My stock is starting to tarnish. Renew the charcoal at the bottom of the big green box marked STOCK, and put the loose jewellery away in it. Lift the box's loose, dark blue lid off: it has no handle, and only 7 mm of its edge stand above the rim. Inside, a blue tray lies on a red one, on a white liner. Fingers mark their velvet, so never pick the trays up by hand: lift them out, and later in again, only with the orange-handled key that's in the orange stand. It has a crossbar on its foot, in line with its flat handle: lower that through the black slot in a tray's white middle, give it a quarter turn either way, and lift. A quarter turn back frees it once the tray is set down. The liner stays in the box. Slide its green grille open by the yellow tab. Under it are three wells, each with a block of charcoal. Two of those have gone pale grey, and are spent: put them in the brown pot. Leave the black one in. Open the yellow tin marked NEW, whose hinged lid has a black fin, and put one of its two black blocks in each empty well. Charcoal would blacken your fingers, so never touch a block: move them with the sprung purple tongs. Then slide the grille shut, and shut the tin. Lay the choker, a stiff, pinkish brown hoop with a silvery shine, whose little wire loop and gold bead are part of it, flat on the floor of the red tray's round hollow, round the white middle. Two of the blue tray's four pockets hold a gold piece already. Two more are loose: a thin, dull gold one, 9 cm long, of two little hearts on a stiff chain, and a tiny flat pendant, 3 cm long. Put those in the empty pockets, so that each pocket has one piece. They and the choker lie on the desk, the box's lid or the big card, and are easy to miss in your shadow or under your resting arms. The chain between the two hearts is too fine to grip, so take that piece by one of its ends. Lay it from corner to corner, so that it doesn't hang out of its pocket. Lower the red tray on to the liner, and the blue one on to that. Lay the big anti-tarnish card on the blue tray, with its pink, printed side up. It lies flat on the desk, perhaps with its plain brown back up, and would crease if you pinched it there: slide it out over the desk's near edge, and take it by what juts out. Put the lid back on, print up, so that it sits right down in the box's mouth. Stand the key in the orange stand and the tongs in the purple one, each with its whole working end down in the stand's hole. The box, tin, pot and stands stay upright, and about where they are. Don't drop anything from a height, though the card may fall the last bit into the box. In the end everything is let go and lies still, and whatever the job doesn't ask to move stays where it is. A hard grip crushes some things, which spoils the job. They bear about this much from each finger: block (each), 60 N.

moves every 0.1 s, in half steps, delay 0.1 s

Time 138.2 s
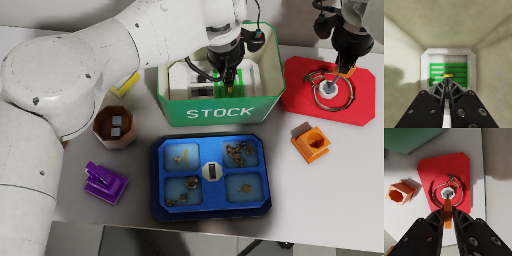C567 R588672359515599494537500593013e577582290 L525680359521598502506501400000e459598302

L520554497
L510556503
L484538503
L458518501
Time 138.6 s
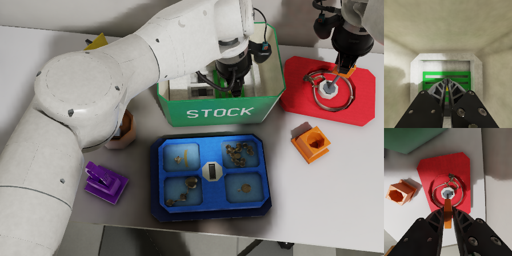C567 R588672359515599494537500593013e577582290 L528689358521598501505500400000e463603301

L446504502
L454500495
L454500495
L452500495
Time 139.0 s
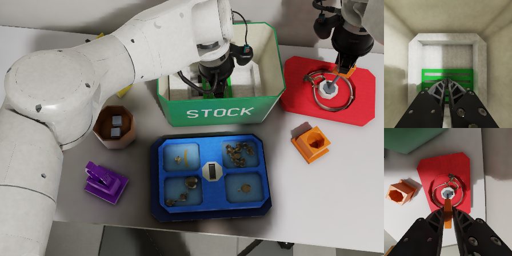C567 R588672359515599494537500593013e577582290 L518690358521598502506500400000e454603301

L454500497
L454500497
L472500498
L490500501
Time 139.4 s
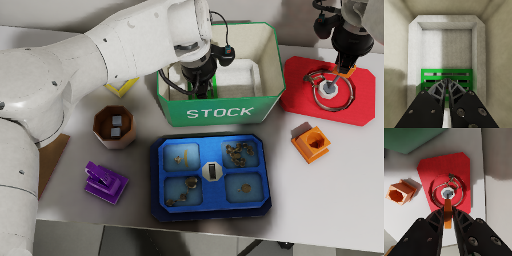C567 R588672359515599494537500593013e577582290 L510690357521598501506500400000e445602301

L496502500
L496502500
L496502502
L496502502
L496502500
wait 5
R500500500500492500490 L498476504500496500514
R500500502500482500490 L502452506500494498506
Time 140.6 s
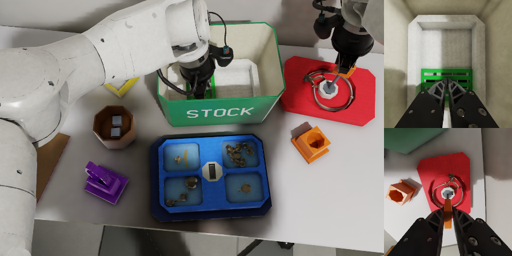C567 R588672359515599494536500593013e577582290 L509690357521598502506500400001e443601301

R500498502500480500490 L489416511501484490508
R500498502500480500490 L475392510501476484500
R500482502500488500490 L463382514503474484514
R500464502 L469384512505474482511
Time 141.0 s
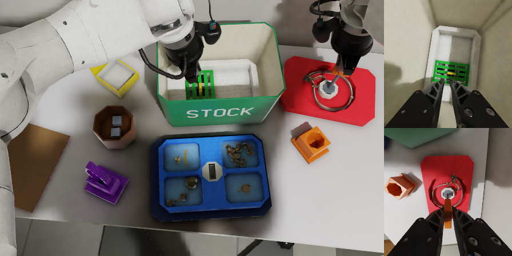C567 R588672359515599496523501597013e578580289 L502673360525597506522500402013e433595299

R504442504 L447402514505470480515
R506428504502498500490 L429420513505468480510
R508402503502494500490 L412460510503468482505
R506382504502492500490 L408492506503472482500
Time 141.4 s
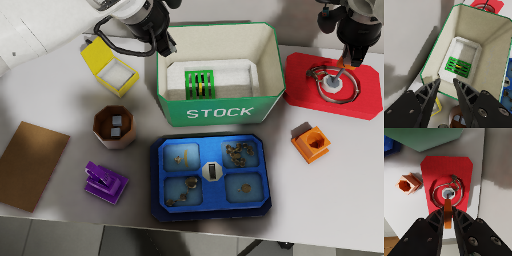C567 R588662359515599495521502598013e579574287 L487655364535592517545499411029e416593292

R505374508504492500490 L400518505503472484500
R504376506504492498490 L404524506503474484500
R478384503504492498490 L404528504501476484500
R452392505504490500490 L402526506503474484500
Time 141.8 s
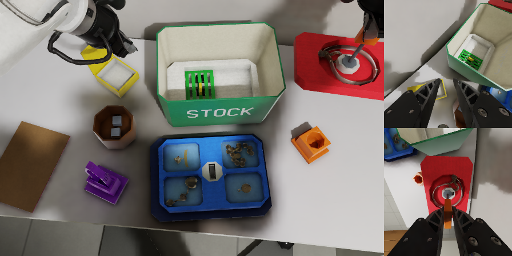C567 R588639358515599496515502599013e579563284 L465659365540588526562495422029e401598280

R418426503502488500490 L400526509503474484500
R398456501502490500490 L400528509503474484500
R384480498502490500490 L408524510503474486500
R386488498502490500490 L416524510501478488500
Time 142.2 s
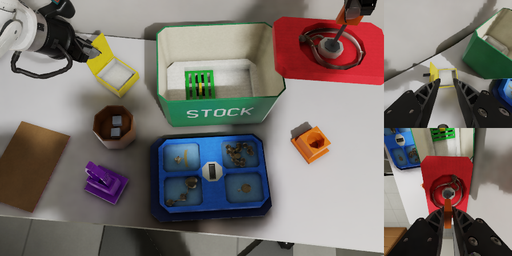C567 R570627358516599498508501600013e572556283 L443665367543582536575489435029e393600269

R386492498502490500490 L458510507501488492500
R386492500502492500490 L488500505
R384492500502492502490 L510494503
R380494500502490502490 L510494503
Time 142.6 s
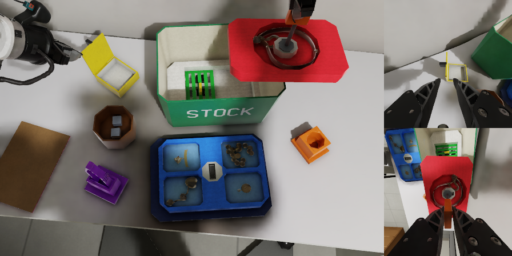C567 R546626358516599499501501600013e560555285 L434668367543581540580486442029e391600266

R380496502500490500490 L510494503
R376498502500492500490 L508494503
R408532504502494502490 L506496502
R442562504 L504498500
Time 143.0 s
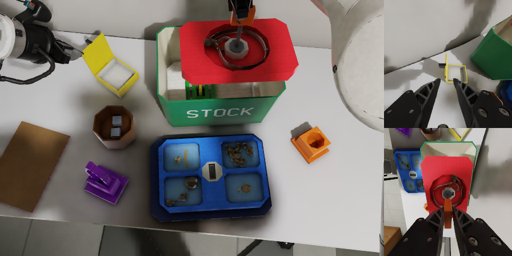C567 R522627357516599500494501600013e546559287 L434667368543580540580486442029e391600266

R480572501 Le500488504
R492570499 Le500488504
R500538500 L496498502
R500508498
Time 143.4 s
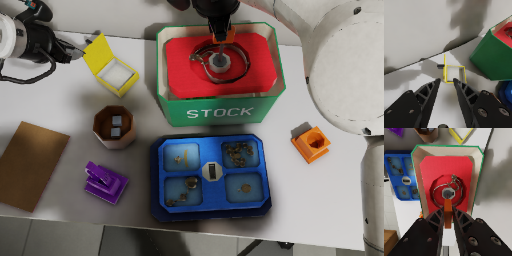C567 R517641358515599500493501600013e543565290 L435667368544580540580486441029e391599266

R500494502
R500494504
R500492504
R502492504
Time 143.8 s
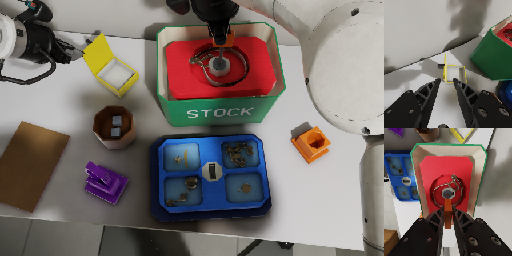C567 R517642357515599500494501600013e543566290 L435667368544580540580486441029e391599266

R500494502
hold
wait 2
R500518498
R500538498500502500490
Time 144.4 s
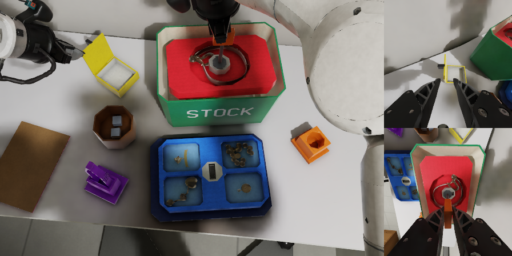C567 R517642358515599501494500600013e544566290 L435667368544580540580486441029e391599266

R500554494498504500490
R499558492498506500490
R501556492
R502552494500502498490
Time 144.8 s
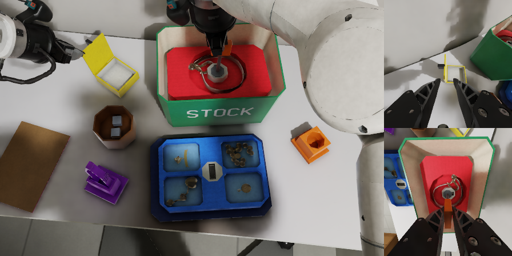C567 R516652357515599501497500600013e544569291 L435667368544580540580486441029e391599266

R502540496
R502530496
R500526498
R500526498
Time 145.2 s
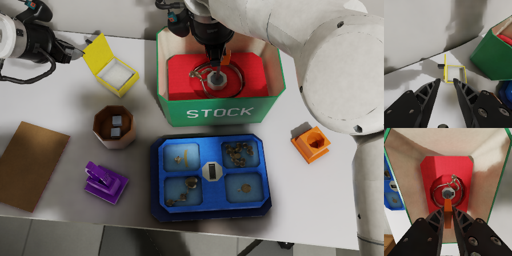C567 R516658357515599501498500600013e544573292 L435667368544580540580486441029e391599266

R502516498
R502508500
R502504500
R502504500
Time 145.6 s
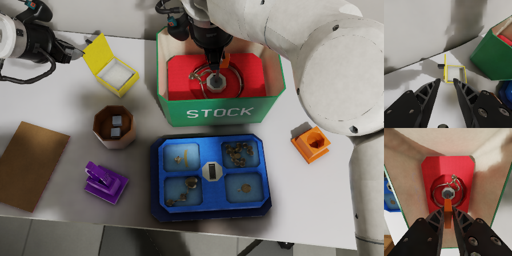C567 R516661357516599501498500600013e544574292 L435667368544580540580486441029e391599266

R502504498
R502504498
R502504498
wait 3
R500502500498480500490
R500502500498460500490
R500502500500446500490
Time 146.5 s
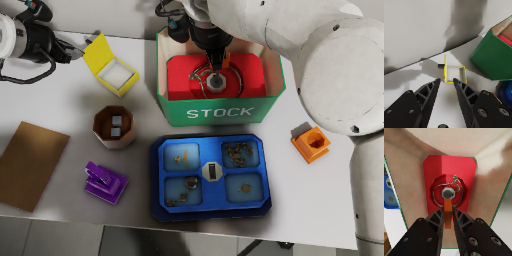C567 R516661357515599502483501599013e545573292 L435667368544580540580486441029e391599266

R498502502500438502490
R498502500500436502490
R496502498500434500490
R496502496500434500490
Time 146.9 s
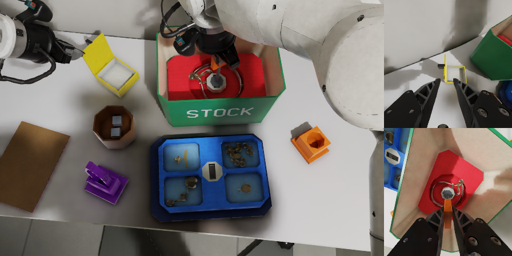C567 R516661358513599509444500583013e549569291 L435667368544580540580486441029e391599266

R496502498498434500490e534494500
R498502498498434500490e536500500
R494502496498436502490
R496502496498436502490
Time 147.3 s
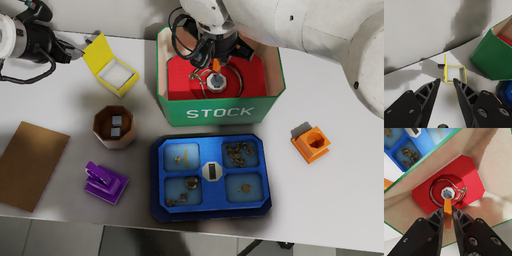C567 R516661358507599514411500546013e554567291 L435667368544580540580486441029e391599266

R496502496498436500490
R498502496500444500490
R498502496500452502490e528508500
R498502496498474500490e520512503
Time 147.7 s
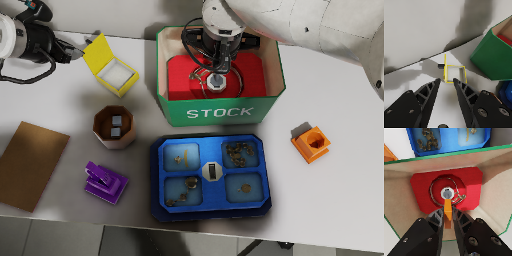C567 R515661358501599516400500502013e558565290 L435667368544580540580486441029e391599266

R496502496
R496502496
R498502496
R498502496
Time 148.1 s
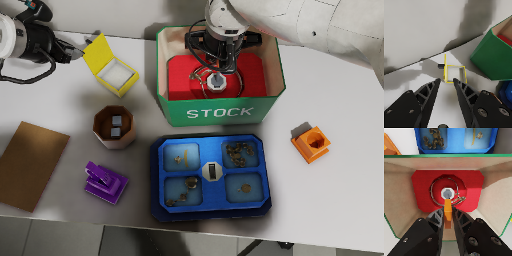C567 R515661358500599516400500495013e561566290 L435667368544580540580486441029e391599266

R498502496
R498502496
hold
R500500494502494502490
R503498490506486502490
R503496486510492501490
R503496484514500501490
R501496484516500501490
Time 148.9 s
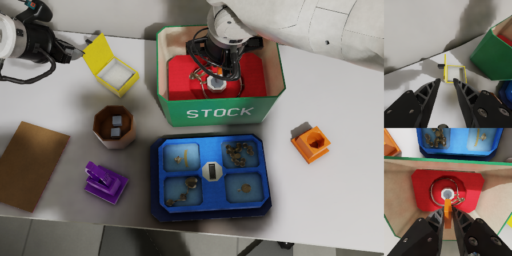C567 R515661356498598521400500490013e565564289 L435667368544580540580486441029e391599266

R503496484516500501490
R502498496508504501490
R500498506502508500490
R501498514502510500490
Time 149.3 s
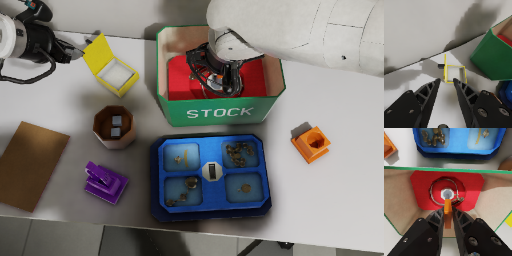C567 R515661354497596529400500492013e568562287 L435667368544580540580486441029e391599266

R499498518502510500490
R501492512500506500490
R501488508
R502484506
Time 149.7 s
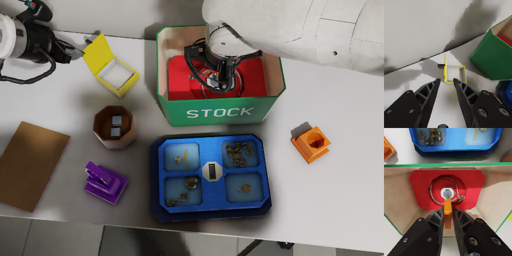C567 R515661355499596529400500496013e566562288 L435667368544580540580486441029e391599266

R503480508
R501484508e510500497
R501490508e508504499
R500494506
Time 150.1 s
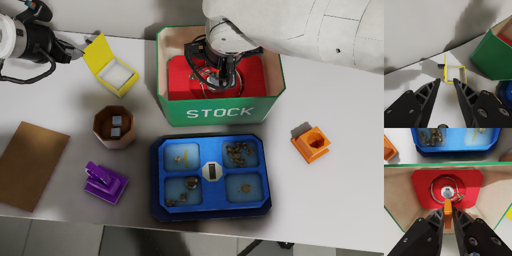C567 R515659356499596529400500497013e567562288 L435667368544580540580486441029e391599266

R502494506
R503492508
R503492508
R502494506
R502496504
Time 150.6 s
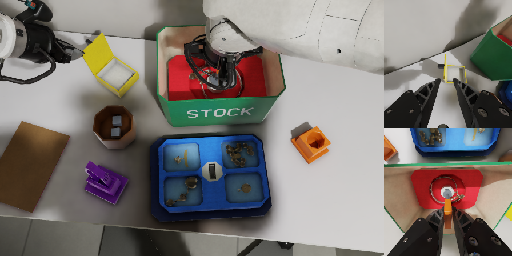C567 R515659356499596529400500497013e567562288 L435667368544580540580486441029e391599266

R500496504
hold
hold
hold
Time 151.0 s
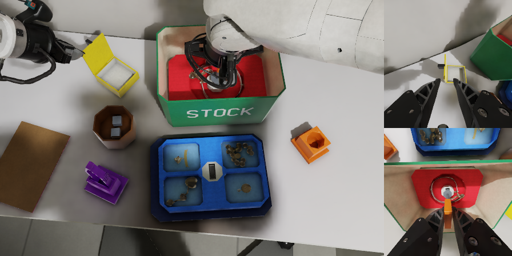C567 R515658356499596529400500497013e567562287 L435667368544580540580486441029e391599267

hold
R500480498 L505506514
R500460498 L508514526498500498500
R497432480 L514522527
R497416462496500500490 L510526523498500498500
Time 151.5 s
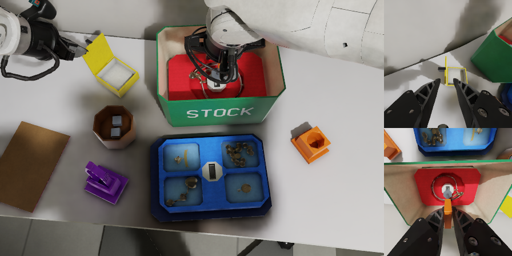C567 R516652356499596529400500497013e568559286 L436669371545580540579485441029e393600270

R494398444494498500490 L511532513
R494392434494496500490e537454459 L508534505
R490416408496496500490e547464457 L506522502498500500471
R486444387494496502490 L502508500500500500471
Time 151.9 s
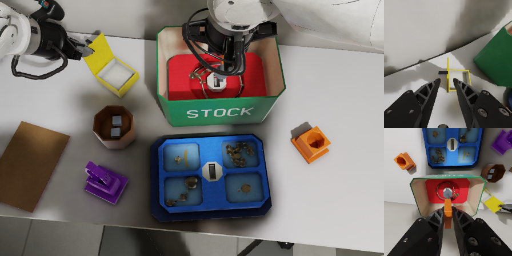C567 R515633343500597525400500497013e574549278 L438674374545580539579484441022e396602273

R488490375492496501490 L508502493509500511485
R492520378494496498490 L515502487516500523500
R495564394492496499490e526522504 L530504476524502534500
R495590420492496499490e518544527 L538506471531502542500
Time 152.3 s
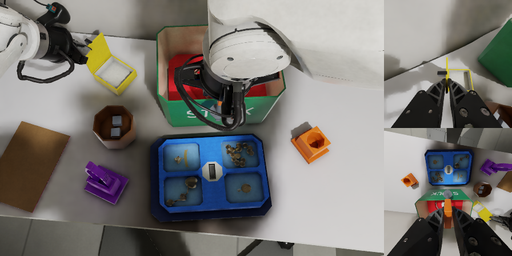C567 R513632320499598522400500496013e580545272 L439674374534581548581500442003e395602271

R496614434490496501490 L544510467531504544498
R496618444490496501490 L544512467531506546497
R501606452490498499490 L542518469531504546498
R501592456492498499490e492554537 L542520471531504544498
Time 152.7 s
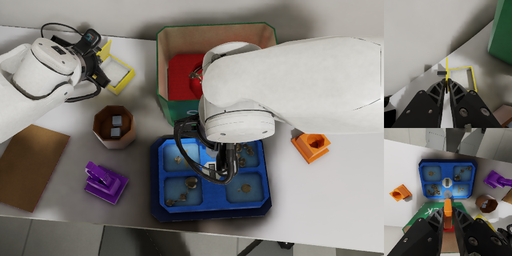C567 R512653309498598518400499494013e581554278 L444675370506573568574542448003e394605268

R502552474e499540522 L534520476524504534498
R501520482 L529518480518504527498
R500502496 L517512489509502513514
L512506493500502502514
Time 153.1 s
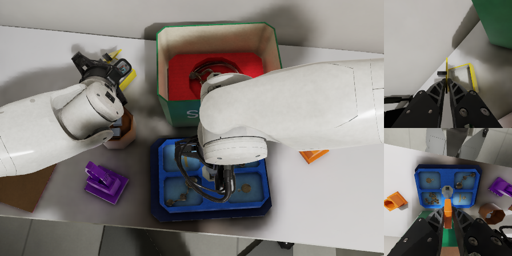C567 R512661305499599515400500493013e581559282 L449678366491560579560567456005e397612271

R500504496 L506502496500502500510
R500504496 L504502498
R500502498 L504502498
hold
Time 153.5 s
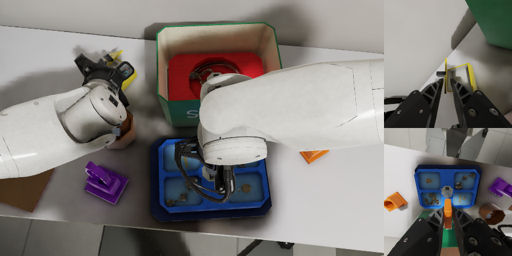C567 R512662304498599515400499493013e581560282 L450678366491560580560567456016e398612271

hold
L511484487
L520468477
L511464489487498485500
L494468504474496472500
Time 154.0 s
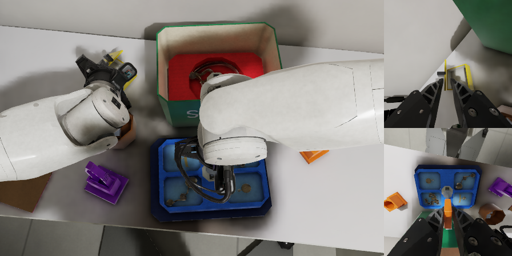C567 R512662304498599515400499493013e581560282 L452676362492563577561564454016e397611270

L476472526463494460492
L472494528451492453492
L473512522457490459488
L491530511465494462493
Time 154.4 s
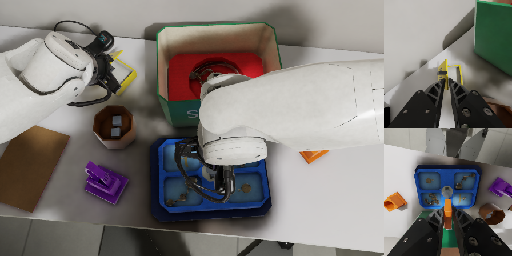C567 R512662304498599515400499493013e581560282 L450674364513583554577527441003e395605270

L510546495476498470500
L510546493485496479500
L517554485491498489500
L515554487
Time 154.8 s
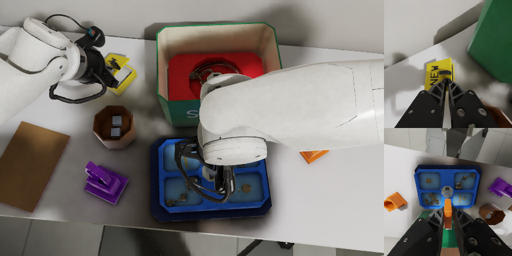C567 R512662304498599515400499493013e581560282 L453684363530586541580500441000e396606272

L509544489e507506508
L504530496e507500508
L496510504
hold
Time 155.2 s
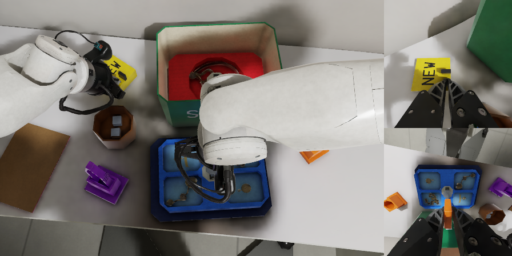C567 R512662304498599515400499493013e581560282 L455690361530587540580500441000e397607273

hold
hold
R502508500
R502518500
R502520500
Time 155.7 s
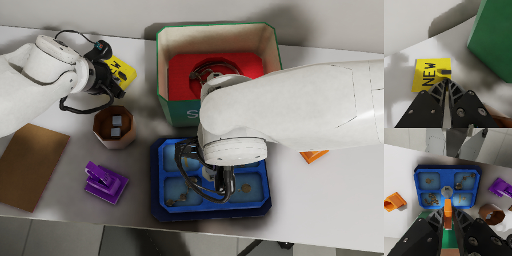C567 R512663304498599515400499493013e580560282 L455690362530586540581500441000e397607273

R502518500
R502516502
R500516502
R500518502
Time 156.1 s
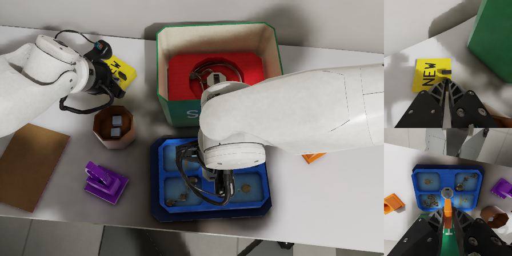C567 R512666304498599515400499493013e580562283 L454690362530586541581500441000e397607273

R502518500
R502510500
hold
hold
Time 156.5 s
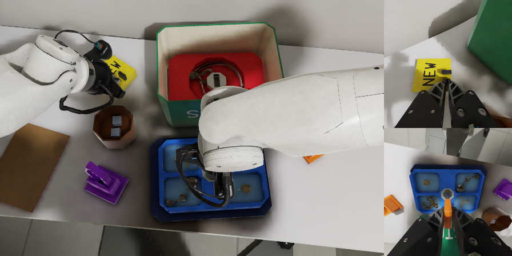C567 R512669304498599515400499493013e579563284 L454690362530586541581500441000e397607273

hold
R500500502500520498490
R502500502500540498490
R500500498500552500490
R502500498500562500490
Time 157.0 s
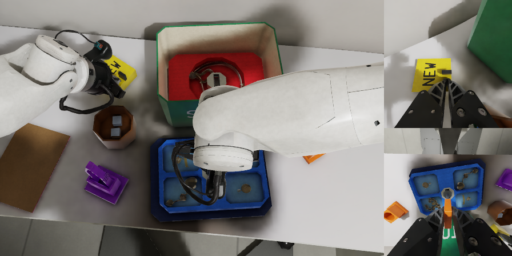C567 R513669305502599515401500514013e578565285 L454690362530586541581500441000e397607273

R500500496500564500490e497534514
R500500496500564500490e499538514
R498502494498564502490
R498500496498564502490
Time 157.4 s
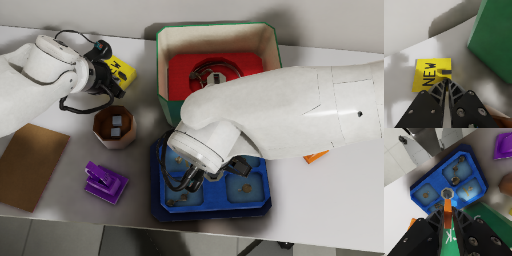C567 R513669304509599513419500559013e576570288 L454690362530586541581500441000e397607273

R498500496498564500490
R498500496498564500490
R498500498500564502490
R498500498500564502490
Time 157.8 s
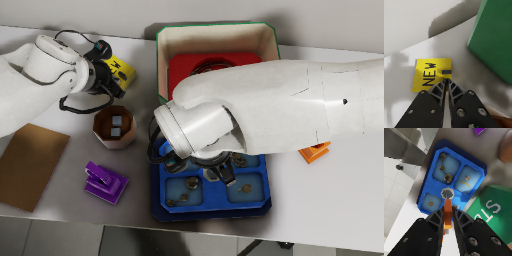C567 R513669304513599507456500590013e574574289 L454690362530586541581500441000e397607273

R508500501502560496490e427396485
R510500505502560496490e435414482
R511500507502542496490e457446487
R511500507502520496490e480474493
